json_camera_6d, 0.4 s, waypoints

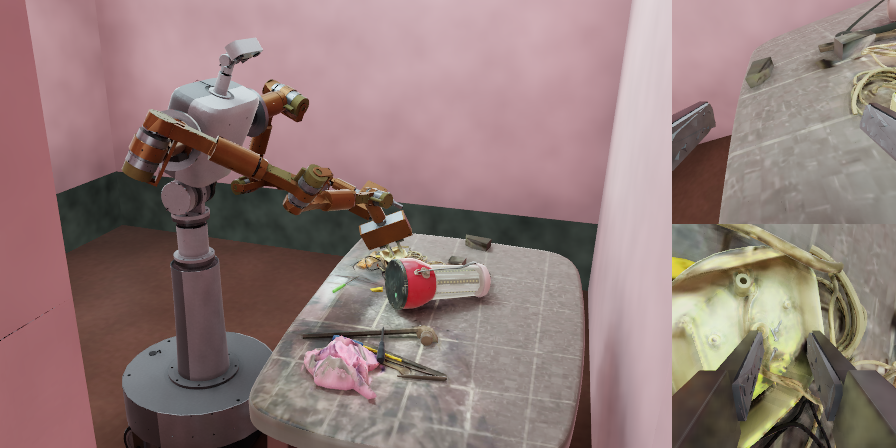R 206 92 2152, 39 65 65, 92 -34 -21, 23. L 214 -40 2310, 87 45 -19, -44 56 -70, 84. Camera 872, 0 -94 -34
{"right": {"position": [0.206, 0.092, 2.152], "rotation": [-0.084, -0.682, 0.726, 0.918, -0.336, -0.209], "gripper": 0.023}, "left": {"position": [0.214, -0.040, 2.310], "rotation": [0.208, -0.695, -0.688, -0.442, 0.561, -0.700], "gripper": 0.084}}

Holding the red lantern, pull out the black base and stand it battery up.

{"right": {"position": [0.205, 0.072, 2.141], "rotation": [-0.083, -0.680, 0.728, 0.917, -0.338, -0.211], "gripper": 0.023}, "left": {"position": [0.216, -0.042, 2.309], "rotation": [0.207, -0.694, -0.689, -0.442, 0.562, -0.699], "gripper": 0.084}}
